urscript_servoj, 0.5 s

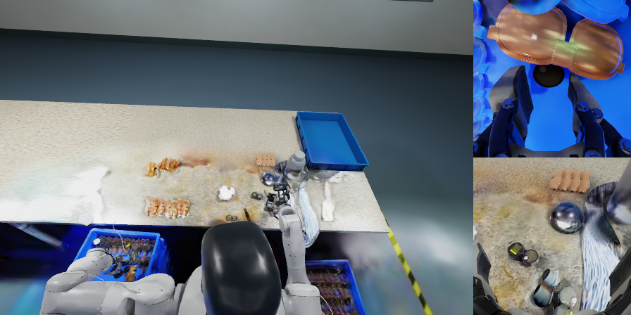R joints -81 -71 89 -118 -71 1 53, 556 -234 386, 95 16 -27, 17 -99 0, 126. L joints 48 -1 12 -76 81 -33 21, 171 595 97, 6 -19 -98, -95 -30 0, 39. Camera -54 5 1363, 65 -1 -76, 2 -100 3
servoj([-1.4106, -1.2431, 1.5450, -2.0626, -1.2328, 0.0198, 0.9259]) # right
rq_move(0) # right
servoj([0.8449, -0.0118, 0.2166, -1.3190, 1.4092, -0.5703, 0.3752]) # left
rq_move(176) # left

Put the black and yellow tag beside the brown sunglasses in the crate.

servoj([0.8203, 0.0519, 0.1891, -1.3838, 1.4228, -0.6142, 0.3619]) # left
rq_move(177) # left
